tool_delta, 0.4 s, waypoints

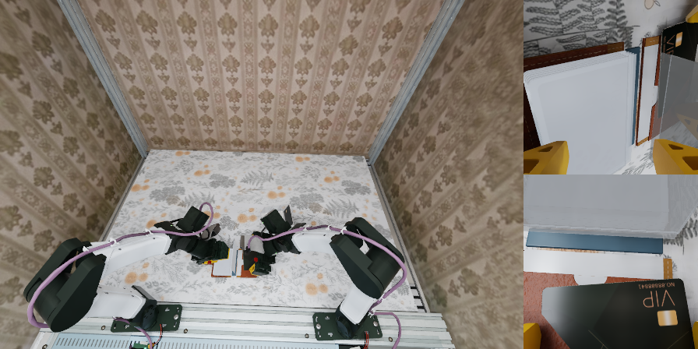R -24 822 315, -64 76 -4, -6 0 100, 85. L -134 798 300, 58 82 -2, 82 -58 -2, 48. Camera 837, 1 76 65, 100 -1 0

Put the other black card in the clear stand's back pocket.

R487494489491496513498 L498496500502500499501
